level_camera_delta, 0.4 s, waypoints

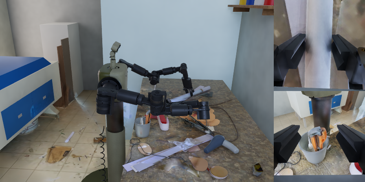R 132 657 1472, -74 34 58, 62 2 78, 57. L 527 858 2253, 28 92 25, 66 0 -75, 40. Base. Camera 887, 0 34 94, 100 0 0

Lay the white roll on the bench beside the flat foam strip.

R500500500500500500501 L499460499498495497496 B500500500
